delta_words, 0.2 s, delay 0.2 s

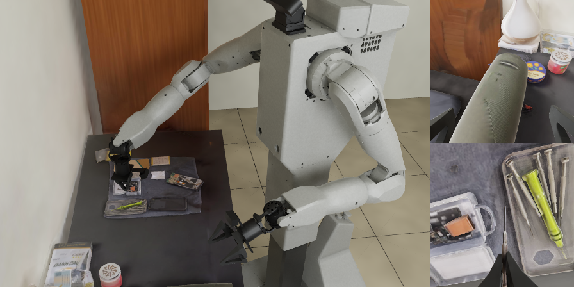R -373 1245 1491, 0 100 1, -13 2 -99, 4. L 7 1061 976, -85 38 -37, -39 1 92, 89. Base. Camera 1306, 0 56 83, 100 0 0

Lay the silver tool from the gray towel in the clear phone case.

R left 23 up 1 near 38 tipnear 2 ccw 11 tipleft 1 close 4 L right 0 tipaway 0 B500500500
